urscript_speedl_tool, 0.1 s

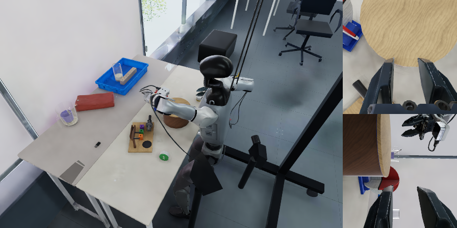R 167 829 1020, -93 1 -37, -1 -100 0, 25. L -25 819 885, 42 79 44, 75 -3 -66, 25. Camera 966, 1 70 71, 100 -1 0

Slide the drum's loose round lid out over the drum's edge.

speedl(in_tool([0.000, 0.000, 0.000, 0.00, 0.00, 0.00]), a=5) # right
rq_move(175) # right
speedl(in_tool([-0.011, 0.002, 0.021, 0.00, 0.00, 0.00]), a=5) # left
rq_move(176) # left
